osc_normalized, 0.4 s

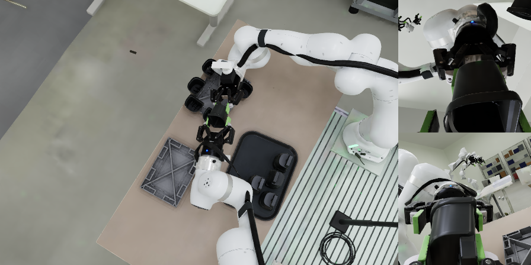R 591 -92 221, -22 94 24, 84 31 -45, 46. L 582 -58 239, 31 -95 -8, 84 32 -43, 77. Camera 465 289 1528, 11 -19 -97, -86 -51 0

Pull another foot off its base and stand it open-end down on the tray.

[-0.028, -0.112, -0.049, -0.069, -0.037, 0.006, 0.89, -0.011, 0.143, 0.040, 0.039, -0.061, -0.035, -0.73]
